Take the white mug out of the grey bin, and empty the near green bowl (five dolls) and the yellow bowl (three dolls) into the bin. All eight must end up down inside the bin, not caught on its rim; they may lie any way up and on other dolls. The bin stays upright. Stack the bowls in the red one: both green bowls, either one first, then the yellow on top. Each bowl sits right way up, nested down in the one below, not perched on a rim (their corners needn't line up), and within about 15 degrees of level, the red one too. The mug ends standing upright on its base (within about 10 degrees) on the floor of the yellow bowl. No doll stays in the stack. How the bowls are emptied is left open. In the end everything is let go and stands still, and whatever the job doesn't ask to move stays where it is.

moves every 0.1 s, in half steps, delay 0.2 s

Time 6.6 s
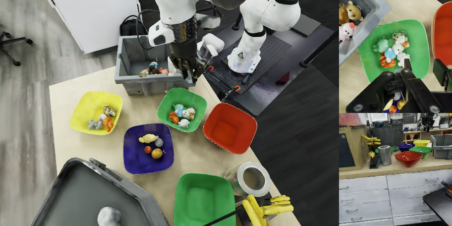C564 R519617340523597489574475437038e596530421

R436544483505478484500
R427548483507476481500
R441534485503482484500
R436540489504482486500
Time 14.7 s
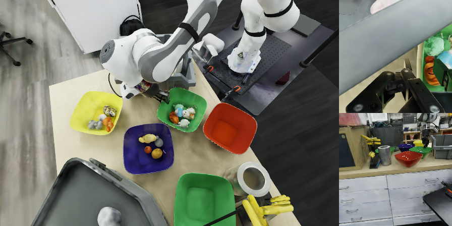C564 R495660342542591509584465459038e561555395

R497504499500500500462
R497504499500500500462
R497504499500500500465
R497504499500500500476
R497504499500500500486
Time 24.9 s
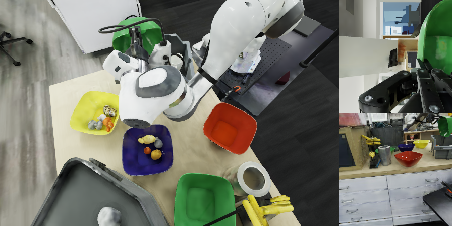C564 R473590374491498600500600502003e570570372

R508480504
R508482506
R508482506
R508482506
R508482506
R508482506
R506484505
R505488503
R503492501
R503494501
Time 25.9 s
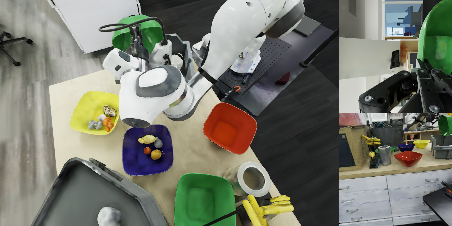C564 R473589374492497600498600503003e570570372

R503496501
R503496501
R513494515492500496497
R526490528489498491497
R541484535478496484497
R556480543469492476497
R566478536459488469497
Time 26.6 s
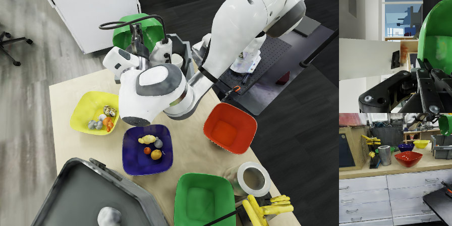C564 R474587375493497600499600503003e571567373

R571478526452484463497
R569478507447482460497
R567478491447482458497
R562484476447482460497
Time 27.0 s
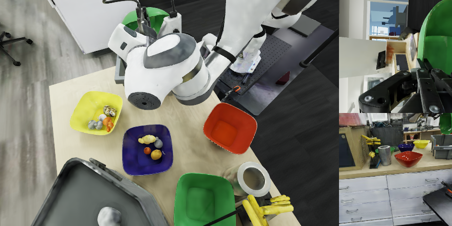C564 R482581378492512599509599489003e577555380

R557488467447482460497
R558504457450482461497
R557514448450482461497
R560530439451482463497
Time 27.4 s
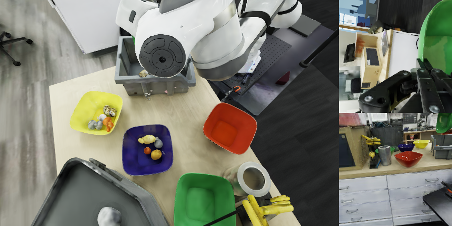C564 R491576376490536593527591468003e583546389

R562542432451484465497
R548538445462486472497
R548544445464488474497
R549552444464488474497
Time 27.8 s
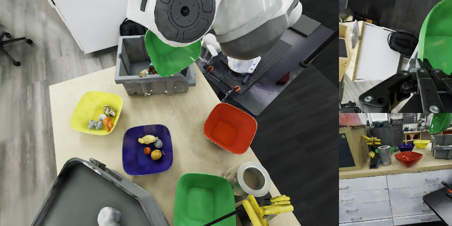C564 R499579368492556582544576452003e585542393

R550554446465490475497
R556556444463490476497
R560558445462490474497
R561556447462490474497
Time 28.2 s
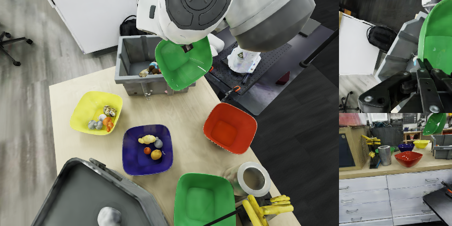C564 R505585360496568574553564445003e586541394

R565558446462490474497
R568560445462490474497
R568558445465490475497
R570558444465490475497
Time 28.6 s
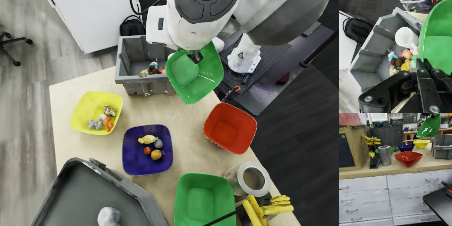C564 R512593352501578563562549438003e587539396

R572558442462490474497
R574558441462492474497
R574562443462492474497
R575564445462492474497
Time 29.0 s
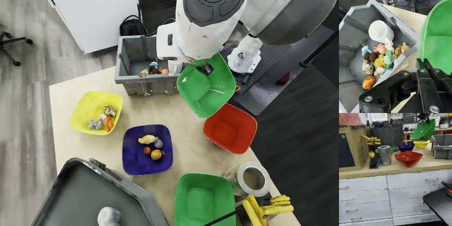C564 R520601343508585551569533436003e589538398

R572562448464492474497
R571566454462492474497
R568570457462492472497
R564566465464494474497
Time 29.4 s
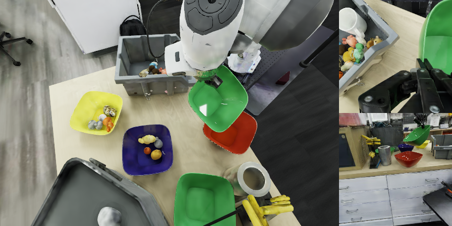C564 R528611334516591539575515435003e589537400

R562570472462494474497
R561574474462494474497
R558568477465496475497
R557572482465496475497
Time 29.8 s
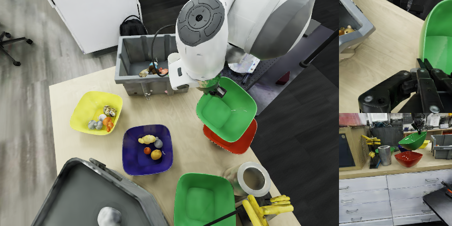C564 R534622328525593526578496438003e590536402

R557576480465496475497
R551566484468498479497
R546568485471498482497
R540564487474500485497
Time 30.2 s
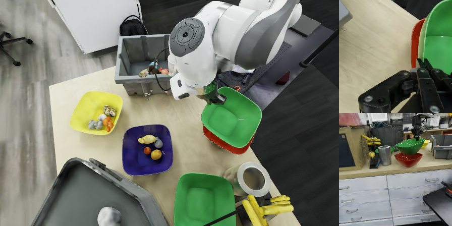C564 R539632325534593516579481442003e589536403

R534560487477500486497
R528554489482502489497
R520546490487502492497
R516538491490504495497
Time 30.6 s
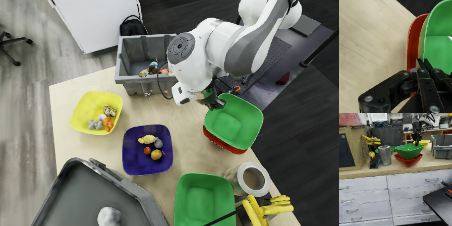C564 R543644324541591507579468447003e588536403

R515530489490504495497
R515522489492504496497
R513518489492506496497
R512518490492506496497
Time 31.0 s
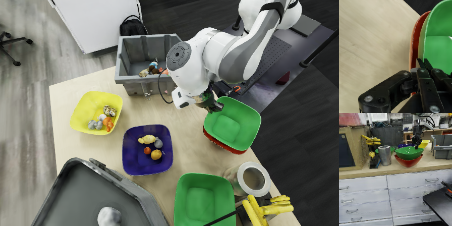C564 R544650324543590506579466449003e587537402

R512518492492506496497
R510520493492506496497
R512514492492506496497
R512510492492506496497
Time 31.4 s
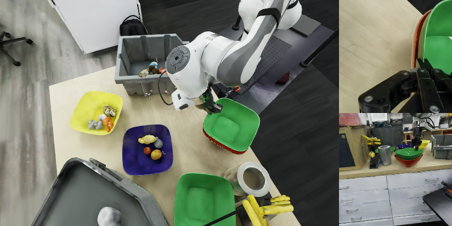C564 R544652324543590505579466449003e587538401

R514504491492504496497
R512500492493504498497
R512500492493506498497
R512500492493506498497
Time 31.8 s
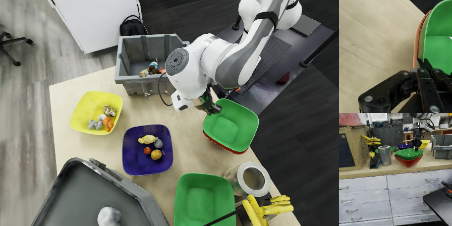C564 R544654324543590505579465449003e586538400

R512500492493506498497
R512500492493506498497
R512500492493506498497
R512500492495506497497
R515500493495506497497
R513498496495504497497
R511498496495504497497
R511496494495504497497
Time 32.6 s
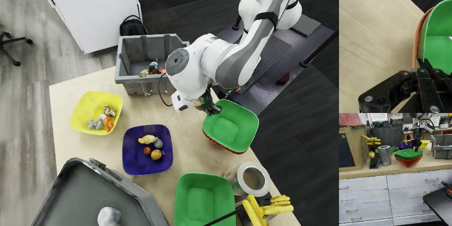C564 R544654324543590504578465449003e586538400

R509496495495504497497
R509496495495504497497
R509496495495504497497
R511496494495504497497
R511496496495504497497
R510496497
R508496499
R508496499
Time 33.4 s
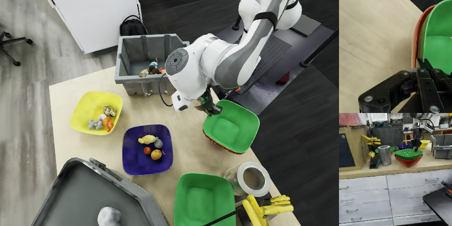C564 R544654323544590503578464448003e586538400

R508496499
R508496499
R508496499
R506496500
R505494503
R503494501
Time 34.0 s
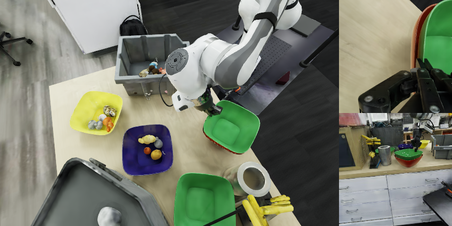C564 R545655323545589502577463448003e586538400

R503496501
hold
hold
hold
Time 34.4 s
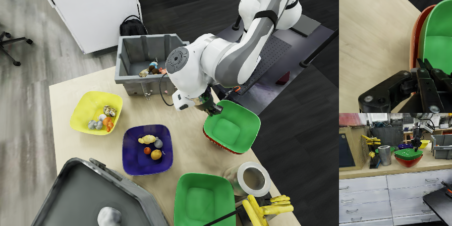C564 R545654323545589502577463448003e586538401

R500498500500500500535
R500498500500500500535
R500498500500500500532
R500500500500500500523
R501500502500500500513
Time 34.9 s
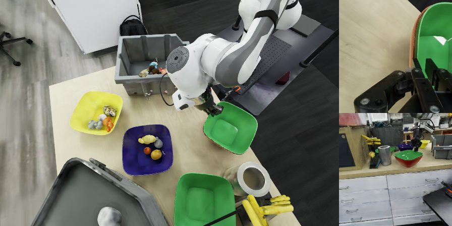C564 R545654323545589501577462448020e586538401

hold
hold
hold
hold
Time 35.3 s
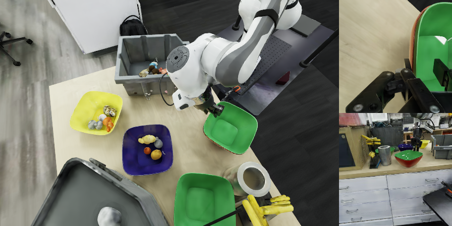C564 R545654323545589501577462448038e587537401

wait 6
R495490497
R489480497
R482466489501506502500
R477456482501512504500
R475450468501524504500
R475450455502534506500
R478458438500544506500
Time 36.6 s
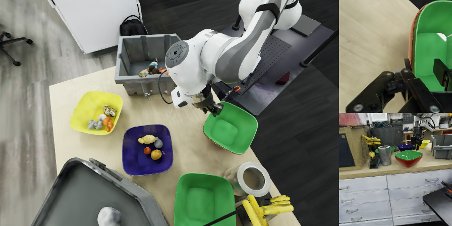C564 R543650322543590499576463447038e587537403

R478466425499552509500
R483476413499556509500
R487484406499558509500
R492488402501558508500
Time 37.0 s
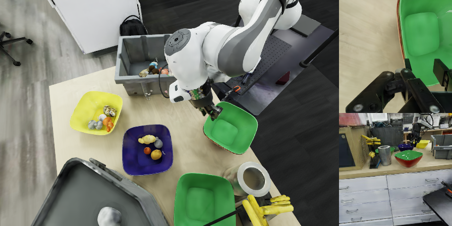C564 R540644315538592488565464433038e588536404

R491490400501558508500
R491492398501558508500
R488494395499558509500
R487498393499558509500
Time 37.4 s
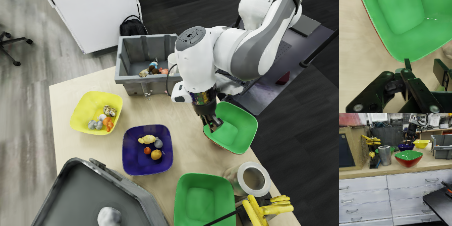C564 R538642301528593477546466418038e590536403

R484500392499558509500
R483508392501556508500
R481514401501550508500
R481518420502540508500
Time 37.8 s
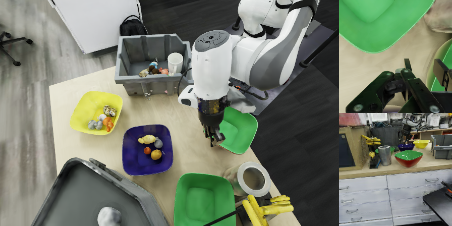C564 R537640288516593467522464409038e592536400

R480522431504534507500
R479522442504530507500
R479520448504526507500
R483520453504522507500
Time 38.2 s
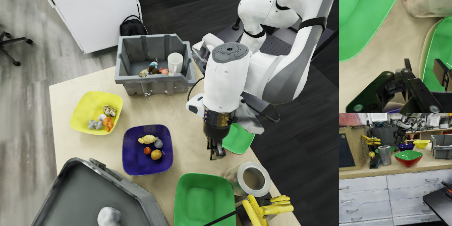C564 R537641277506593463504463407038e592539395

R484518463506514505500
R485518467506512505500
R486518469504512505500
R486518469504512507500
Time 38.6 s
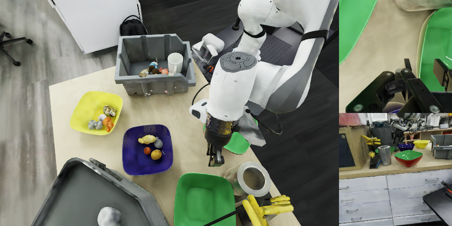C564 R536642273502593463496463407038e592540392

R490520468504512507500
R490520468506510505500
R489516472506508505500
R488514476506506505500
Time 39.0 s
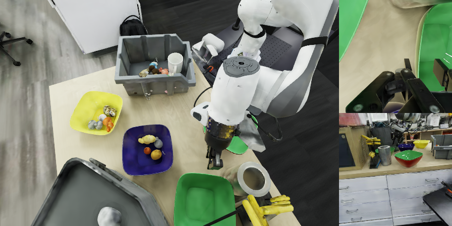C564 R535644271499593462491462408038e592541390

R488510481504504505500
R491510484504502505500
R491508486506502505500
R493510485505502503500
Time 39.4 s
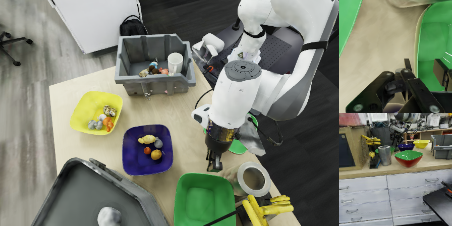C564 R535644269498593462489462408038e592542389

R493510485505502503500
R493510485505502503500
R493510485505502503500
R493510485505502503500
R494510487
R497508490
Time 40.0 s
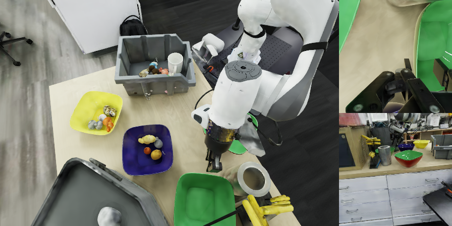C564 R534644269497593463489462408038e592543388

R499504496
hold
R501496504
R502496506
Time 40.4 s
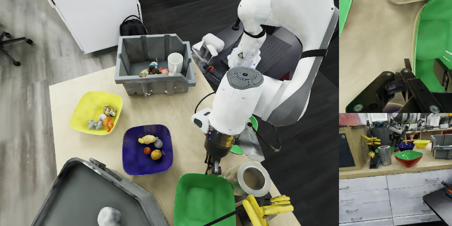C564 R534646267496593464489464407038e592544386

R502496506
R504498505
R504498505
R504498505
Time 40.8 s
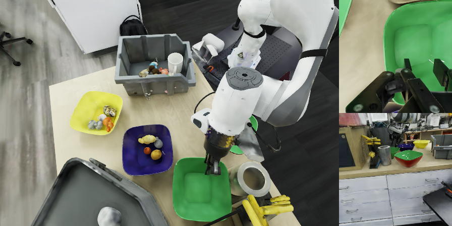C564 R533646267496593464489464407038e592544386

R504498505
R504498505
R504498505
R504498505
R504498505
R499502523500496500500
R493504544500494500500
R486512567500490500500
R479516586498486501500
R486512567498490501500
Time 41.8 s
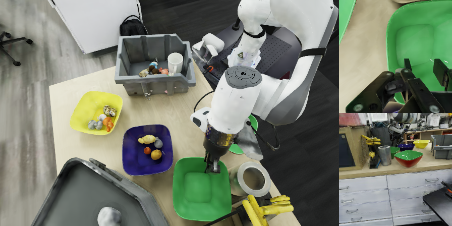C564 R533646269496594465490465407038e592544387

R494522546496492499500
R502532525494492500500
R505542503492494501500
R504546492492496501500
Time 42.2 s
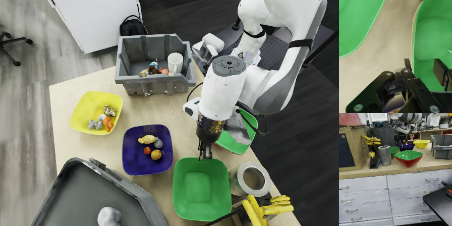C564 R529649280497595468494467406038e591541391

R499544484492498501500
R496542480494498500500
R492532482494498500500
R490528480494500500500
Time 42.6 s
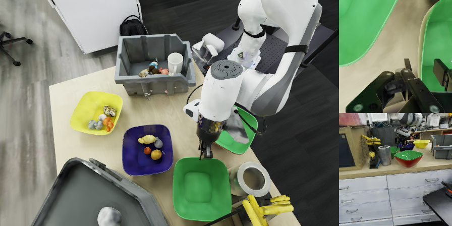C564 R531654280498594467495467406038e591542390

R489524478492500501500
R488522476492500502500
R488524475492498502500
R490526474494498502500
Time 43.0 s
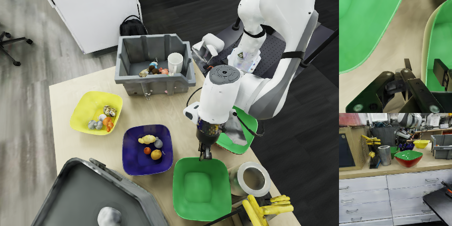C564 R531657280499594467495467406038e590543388

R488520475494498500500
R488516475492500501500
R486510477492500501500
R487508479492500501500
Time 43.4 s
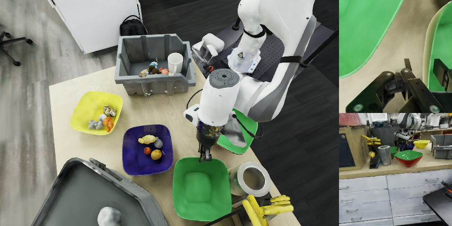C564 R531660280499595467495467406038e590544387

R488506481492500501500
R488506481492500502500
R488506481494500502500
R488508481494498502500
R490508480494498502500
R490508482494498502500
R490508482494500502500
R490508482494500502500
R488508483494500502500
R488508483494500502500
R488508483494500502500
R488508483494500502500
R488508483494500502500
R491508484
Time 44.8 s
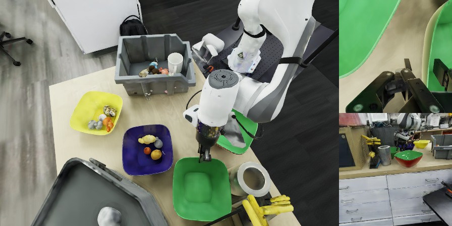C564 R531660279498594467495467406038e589544387

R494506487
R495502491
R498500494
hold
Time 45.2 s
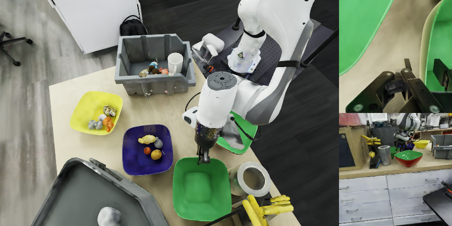C564 R530661277498594465495465406038e589545386

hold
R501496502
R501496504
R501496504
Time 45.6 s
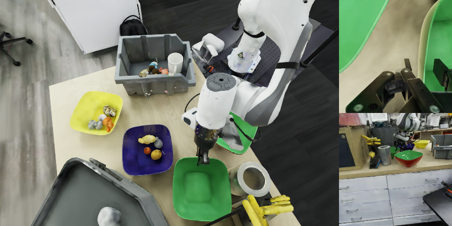C564 R530661276498593465495464407038e588546385

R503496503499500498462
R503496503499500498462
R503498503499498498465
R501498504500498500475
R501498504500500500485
